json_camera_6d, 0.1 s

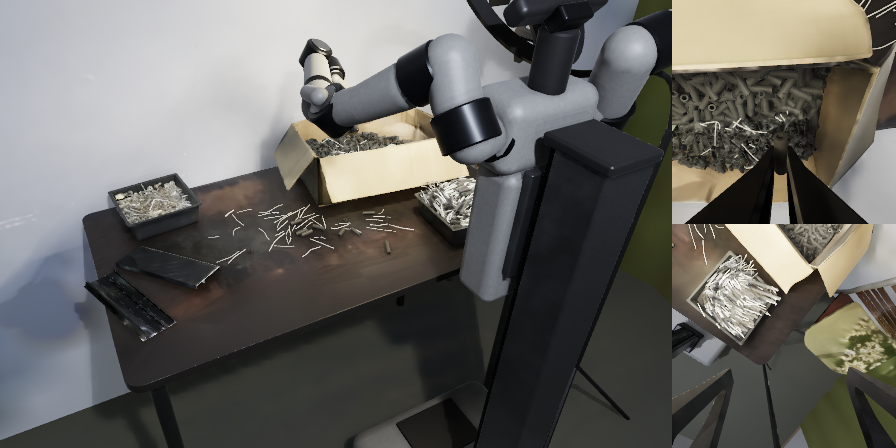R 417 -395 1183, -15 62 77, 36 -69 62, 89. L -4 -244 1410, -11 67 74, -95 14 -27, 9. Camera 814, 0 -81 -58
{"right": {"position": [0.417, -0.395, 1.183], "rotation": [-0.919, -0.374, 0.121, 0.364, -0.691, 0.625], "gripper": 0.089}, "left": {"position": [-0.004, -0.244, 1.410], "rotation": [0.286, 0.732, -0.619, -0.952, 0.144, -0.269], "gripper": 0.009}}

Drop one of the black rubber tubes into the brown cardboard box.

{"right": {"position": [0.417, -0.395, 1.183], "rotation": [-0.919, -0.374, 0.121, 0.364, -0.691, 0.625], "gripper": 0.089}, "left": {"position": [-0.002, -0.225, 1.447], "rotation": [0.263, 0.739, -0.620, -0.960, 0.137, -0.244], "gripper": 0.004}}
